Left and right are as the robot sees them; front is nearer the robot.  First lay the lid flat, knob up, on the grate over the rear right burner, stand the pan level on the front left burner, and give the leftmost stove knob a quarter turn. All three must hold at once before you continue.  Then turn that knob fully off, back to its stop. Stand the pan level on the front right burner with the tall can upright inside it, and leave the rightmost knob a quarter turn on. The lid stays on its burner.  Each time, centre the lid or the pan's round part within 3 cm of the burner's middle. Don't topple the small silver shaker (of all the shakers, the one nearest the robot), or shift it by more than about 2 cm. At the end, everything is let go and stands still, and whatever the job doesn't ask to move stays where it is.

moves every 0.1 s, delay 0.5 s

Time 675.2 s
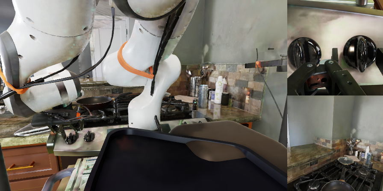C511 R420576400498594533401503485050e497461305

R498500499499499501471
R499501499499499501480
R500501500499500500487
R500501500499500500487
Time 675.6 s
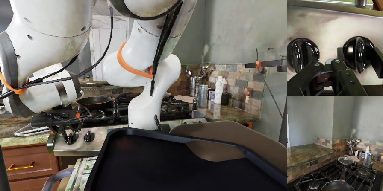C511 R420576399497594533401503484034e496461305

R500501500499500500487
hold
hold
hold
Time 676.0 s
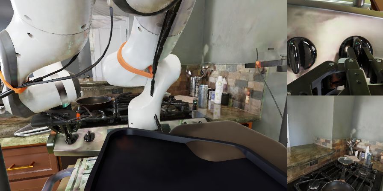C511 R419576399496594533402502483013e496460306

hold
R500501500500494496490
R500501500501486492490
R500500500502481488490
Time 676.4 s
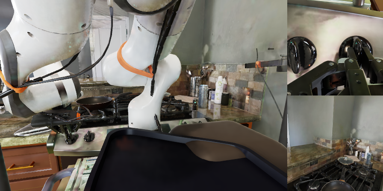C511 R419576399496594533402502482013e496460306

R501500500502478486490
R501500500503477484490
R501500500503476484490
R501500500503476484490
R501500500503476484490
R501500500503476483490e496507496
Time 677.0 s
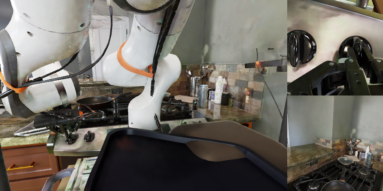C511 R419576399497594534405509469013e495459306

R501500500503476483490e497507495
R501500500504476483490
R501500500504476483490
R501500500504476483490
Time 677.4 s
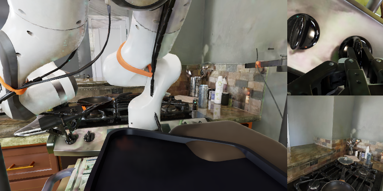C511 R419576399502593536418522448013e494458307

R501500500504476483490
R501500500504476483490
R501500500505476483490
R501500501505476484490
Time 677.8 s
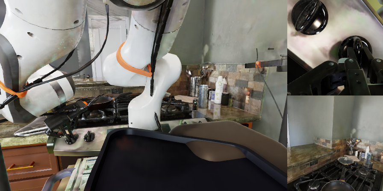C511 R419576399506591540438535430013e493458307

R501500501505476484490
R501500501505476484490
R501500501505476484490
R500500501505475485490
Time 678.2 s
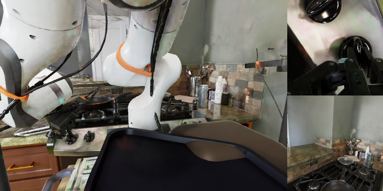C511 R419576399509589545463545418013e493459307

R500500501504475485490
R500500501504482490490
R500500500503489494490e504503498
R500500500502495498490
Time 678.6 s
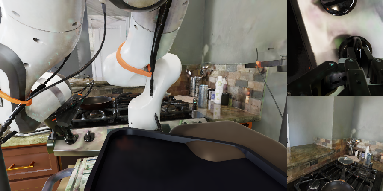C511 R419576400511586550492551414013e493459307

R500500500502497499490
R500500500502498500519
R500500500502498500519
R500500500502499500519
